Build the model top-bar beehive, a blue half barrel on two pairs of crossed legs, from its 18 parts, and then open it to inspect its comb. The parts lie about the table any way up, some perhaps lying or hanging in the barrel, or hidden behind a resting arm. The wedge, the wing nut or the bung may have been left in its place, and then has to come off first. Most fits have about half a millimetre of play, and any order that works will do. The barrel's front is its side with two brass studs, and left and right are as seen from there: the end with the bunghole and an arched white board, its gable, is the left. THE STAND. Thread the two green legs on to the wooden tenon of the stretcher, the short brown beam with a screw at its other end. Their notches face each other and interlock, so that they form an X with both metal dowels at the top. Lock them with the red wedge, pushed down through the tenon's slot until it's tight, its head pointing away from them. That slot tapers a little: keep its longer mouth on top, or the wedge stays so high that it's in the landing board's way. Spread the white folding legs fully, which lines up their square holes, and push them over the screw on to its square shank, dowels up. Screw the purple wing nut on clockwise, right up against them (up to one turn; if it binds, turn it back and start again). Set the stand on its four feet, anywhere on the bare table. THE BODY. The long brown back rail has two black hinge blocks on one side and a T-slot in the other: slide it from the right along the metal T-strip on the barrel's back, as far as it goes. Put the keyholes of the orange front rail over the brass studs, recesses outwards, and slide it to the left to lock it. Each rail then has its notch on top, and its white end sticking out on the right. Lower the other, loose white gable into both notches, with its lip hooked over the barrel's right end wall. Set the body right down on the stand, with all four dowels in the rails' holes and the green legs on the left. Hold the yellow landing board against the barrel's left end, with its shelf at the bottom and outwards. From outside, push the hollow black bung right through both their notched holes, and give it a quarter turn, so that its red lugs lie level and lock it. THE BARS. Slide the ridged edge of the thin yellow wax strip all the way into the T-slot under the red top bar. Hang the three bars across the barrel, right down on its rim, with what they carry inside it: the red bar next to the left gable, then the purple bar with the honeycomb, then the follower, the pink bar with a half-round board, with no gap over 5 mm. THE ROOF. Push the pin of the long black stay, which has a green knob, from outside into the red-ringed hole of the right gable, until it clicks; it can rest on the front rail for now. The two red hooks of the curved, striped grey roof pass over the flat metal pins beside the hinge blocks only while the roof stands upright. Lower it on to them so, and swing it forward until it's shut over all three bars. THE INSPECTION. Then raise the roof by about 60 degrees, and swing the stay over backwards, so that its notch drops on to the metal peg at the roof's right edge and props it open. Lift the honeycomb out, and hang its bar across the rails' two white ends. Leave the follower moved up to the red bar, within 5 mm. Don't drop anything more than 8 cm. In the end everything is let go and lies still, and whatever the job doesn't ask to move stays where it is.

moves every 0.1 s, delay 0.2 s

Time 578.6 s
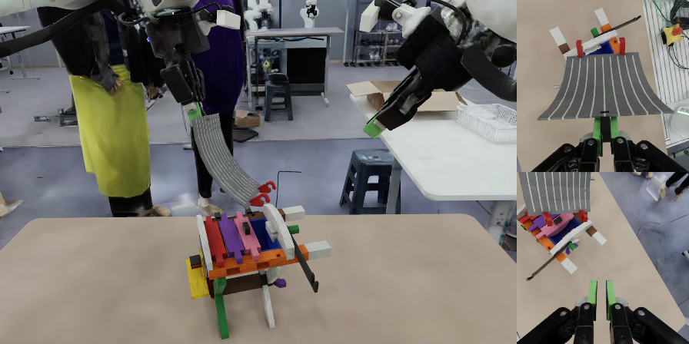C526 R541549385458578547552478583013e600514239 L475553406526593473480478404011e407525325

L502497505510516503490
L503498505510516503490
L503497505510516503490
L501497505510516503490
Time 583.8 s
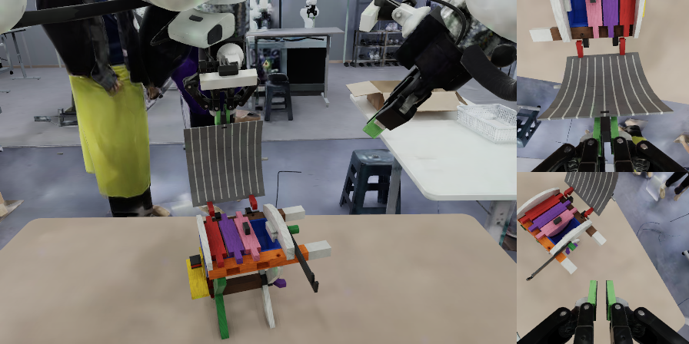C526 R541549385458578547552478583013e600514239 L484558421495597523403500476011e413520314

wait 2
L500502499
L500504499
L500505499
L500505500
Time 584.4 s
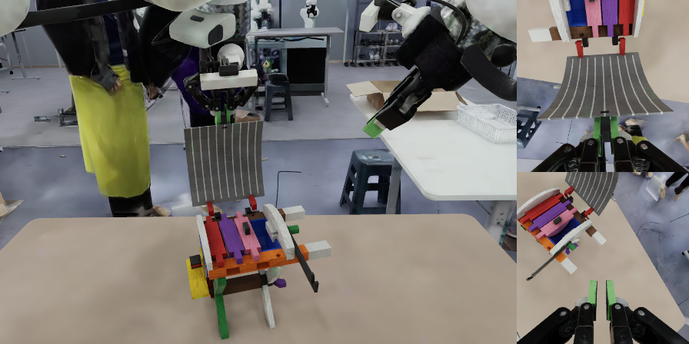C526 R541549385458578547552478583013e600514239 L484559421494597523403500477011e413520315

L499505499
L499506499501500499490
L499506499
L500506499
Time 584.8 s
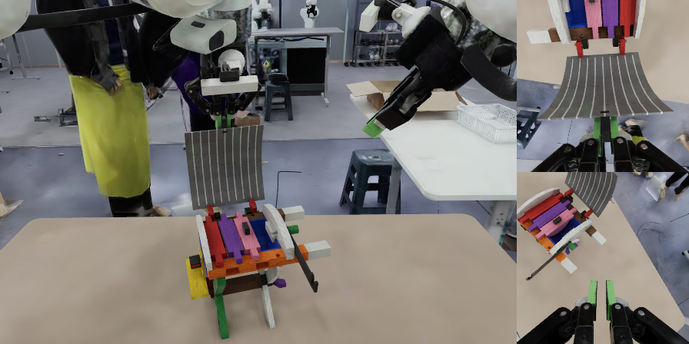C526 R541549385458578547552478583013e600514239 L484561421494597524403500477011e412519314

L500504499
L500502500
hold
hold
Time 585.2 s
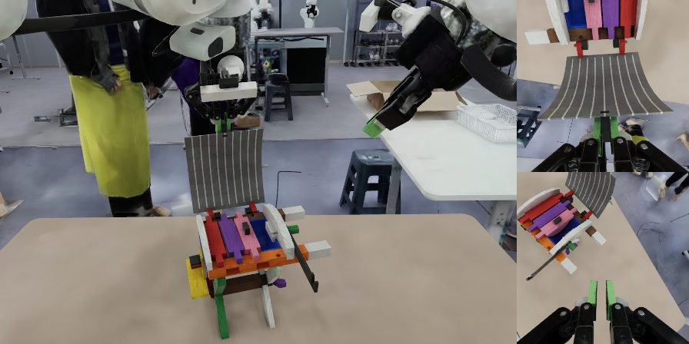C526 R541549385458578547552478583013e600514239 L484562421495597524403500477011e412519313

L500501500
L500503500
L500504500499499500490
L500505500
L500503500
hold
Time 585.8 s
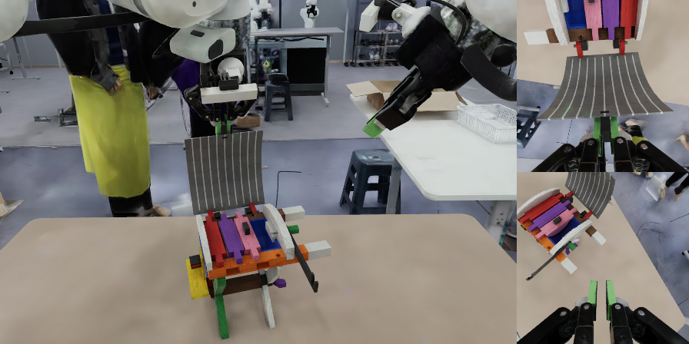C526 R541549385458578547552478583013e600514239 L483563421494597524403500476011e412519313

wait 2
L503500492506500502490
L506498484512500504490
L507499475517500505490
L505500474518500505490
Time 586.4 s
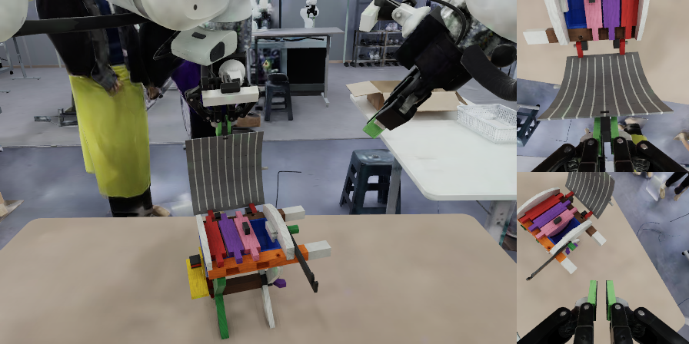C526 R541549385458578547552478583013e600514239 L484563419493596528403500476011e411517310

L505503474518501504490
L506503473519500505490
L506506474519500505490
L507508474519500505490
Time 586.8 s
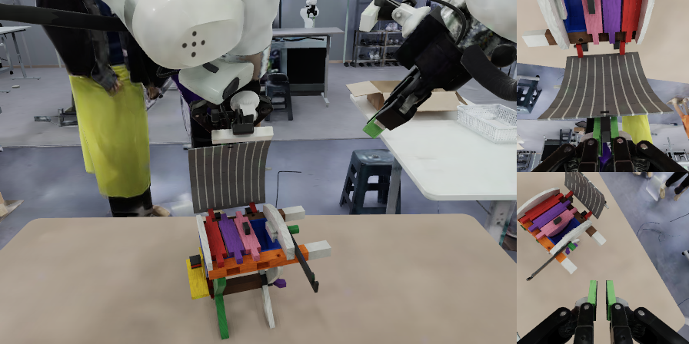C526 R541549385458578547552478583013e600514239 L487563407486582555403499476011e408511291

L506510476518500505490
L506511476518500505490
L506513477518500504490
L505515477519500504490
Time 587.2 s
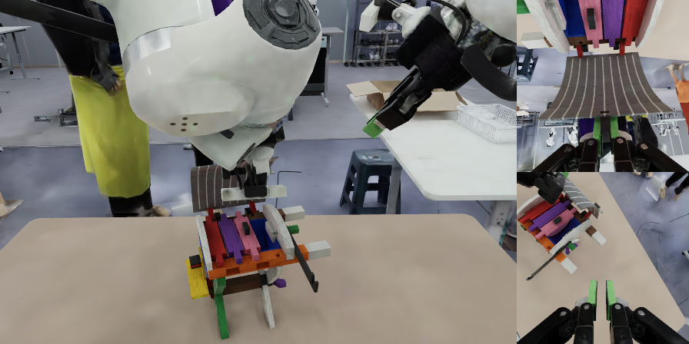C526 R541549385458578547552478583013e600514239 L490565396480563575403498476011e407509279

L505516478519500505490
L505517479519500505490
L505519481518500505490
L505520482518500505490
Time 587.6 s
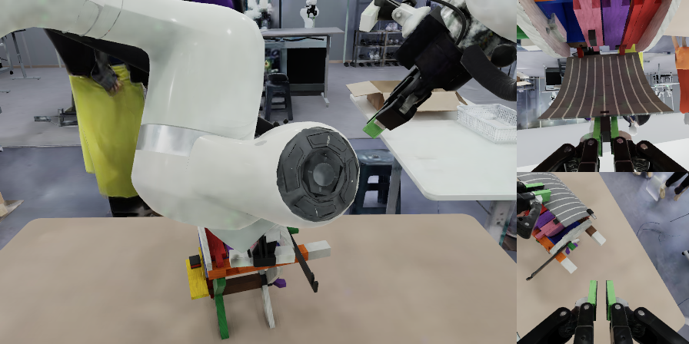C526 R541549385458578547552478583013e600514239 L493571387477539589403498476011e408509276

L505522484518500505490
L505523485519500504490
L504524487518500504490
L504522489516500504490
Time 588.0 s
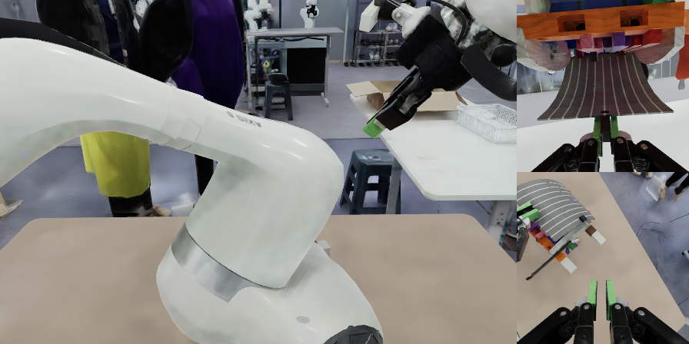C526 R541549385458578547552478583013e600514239 L494580379476512596403498476011e414511285

L503515494511500503490
L502512496508500502490
L501511496508500502490
L501512496508500502490
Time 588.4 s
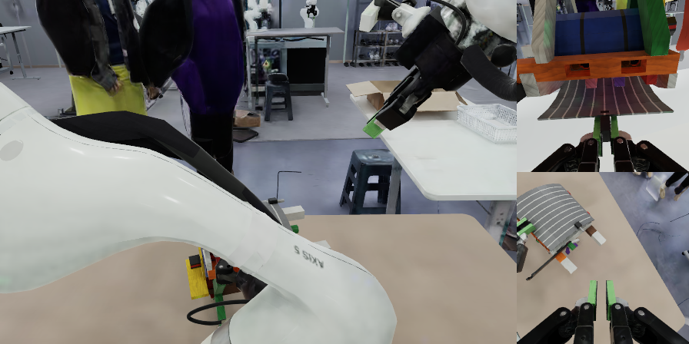C526 R541549385458578547552478583013e600514239 L495587375475493597403498475011e422517299

L501508498506500501490
L501505499503500500490
L501505499504500501490
L501508498505500501490
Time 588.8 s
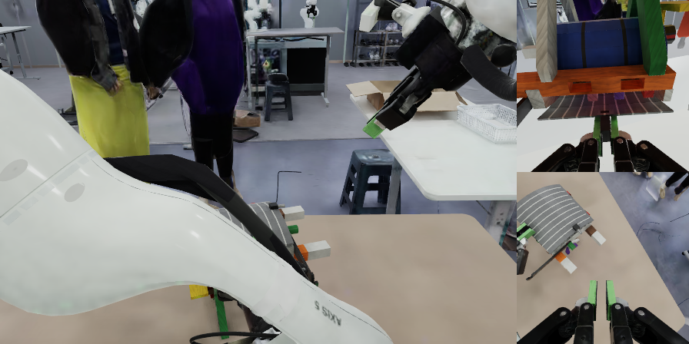C526 R541549385458578547552478583013e600514239 L496590374476485596403498475011e428521305

L501506499504500501490
L501504500503500500490
L501505500503500501490
L501505499503500501490
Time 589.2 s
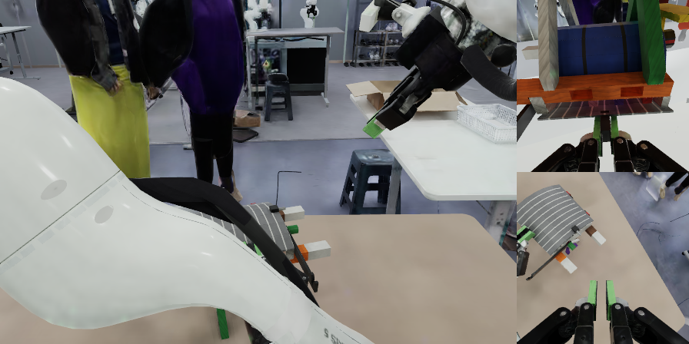C526 R541549385458578547552478583013e600514239 L496592373476479595403498475011e431524307

L501503500
L500502501
L500502501
L500502501
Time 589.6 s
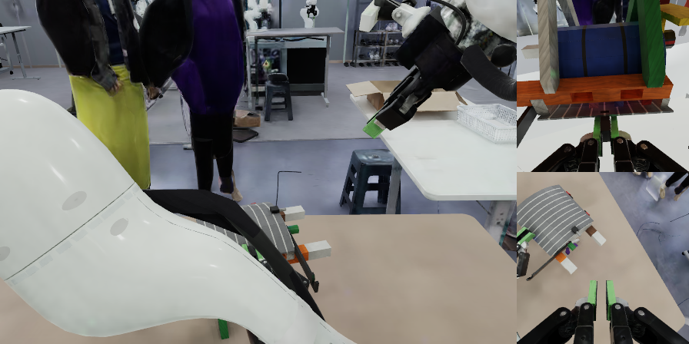C526 R541549385458578547552478583013e600514239 L496593373476476594403498475011e432525308

L500502501
L500502501
L500502501
L500502501
L500502501
L500502501
L500502501
L500502500
L500502500
L500502500500500500514
L500502500500500500512
L500502500500500500512
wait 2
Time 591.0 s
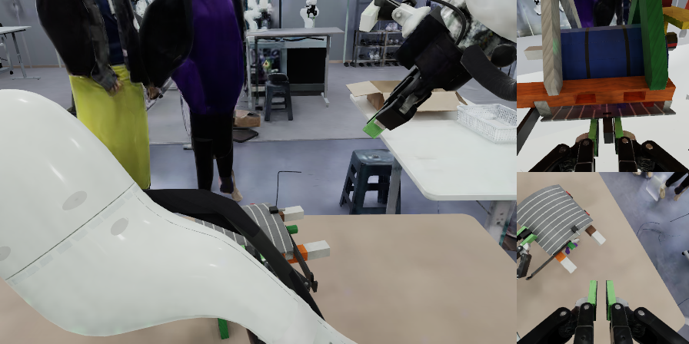C526 R541549385458578547552478583013e600514239 L496594373476476594403498475023e432525308

hold
hold
hold
hold
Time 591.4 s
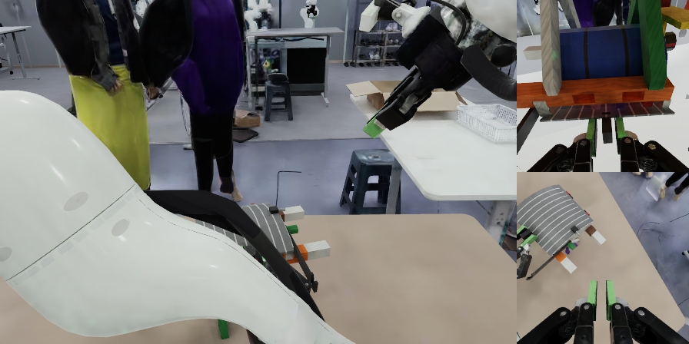C526 R541549385458578547552478583013e600514239 L496594373476476594403498475023e433526308

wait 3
L500498500
L501499497
L502500494
L503500492
L502499492
L502499494
L501499497
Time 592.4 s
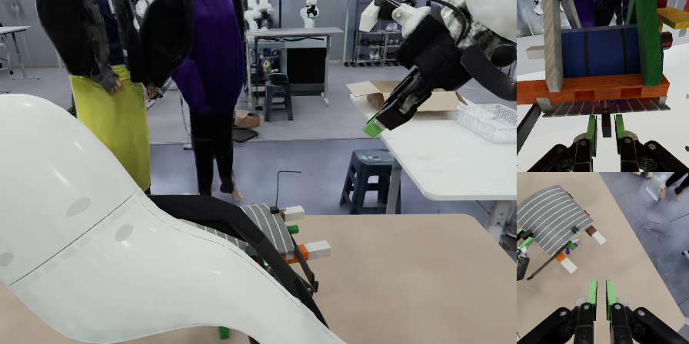C526 R541549385458578547552478583013e600514239 L497594371476476594403497475023e433526308

hold
hold
hold
hold
